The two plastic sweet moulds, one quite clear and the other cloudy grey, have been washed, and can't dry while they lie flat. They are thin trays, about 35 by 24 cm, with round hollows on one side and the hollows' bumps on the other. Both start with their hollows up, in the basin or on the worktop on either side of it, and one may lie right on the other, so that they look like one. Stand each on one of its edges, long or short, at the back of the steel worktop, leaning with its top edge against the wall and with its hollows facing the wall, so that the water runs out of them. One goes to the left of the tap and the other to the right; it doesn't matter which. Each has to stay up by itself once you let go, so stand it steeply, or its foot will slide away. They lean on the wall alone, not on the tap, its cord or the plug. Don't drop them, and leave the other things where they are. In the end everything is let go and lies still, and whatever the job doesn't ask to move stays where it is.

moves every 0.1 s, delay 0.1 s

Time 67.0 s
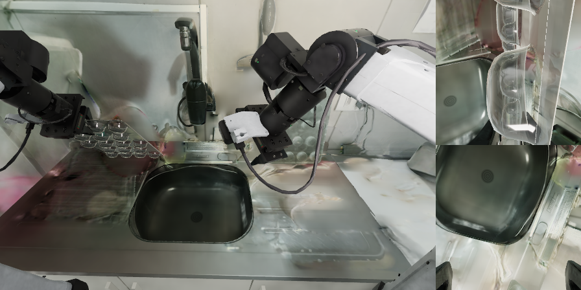C537 R517566337459586529463455582084 L412569354499582557501443582017

hold
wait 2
L504506513498500500490
L508513526496500500490
L507515529495499500490
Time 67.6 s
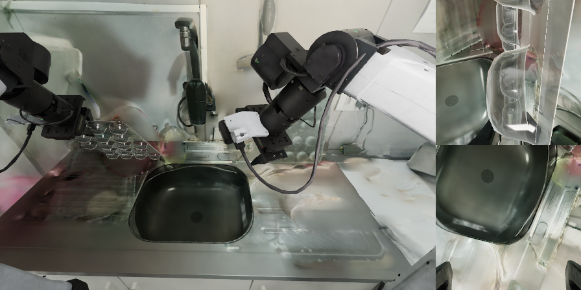C537 R517566337459586529463455582084 L412570354499582557501443582017

L504512529495498500490
L498505525497496500490
L497501520498496501490
L498504514497496500490
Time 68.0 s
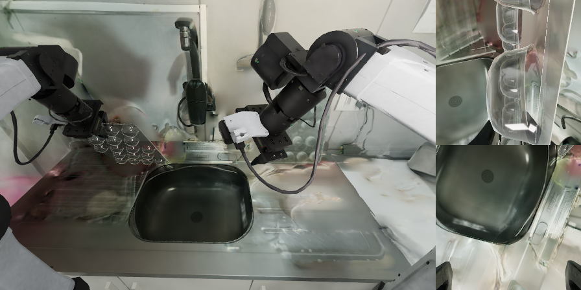C537 R517566337459586529463455582084 L414577363501587549504451587017

L499505506497496500490
L499506502497496500490
L499506501497497500514
L499506501497497500513
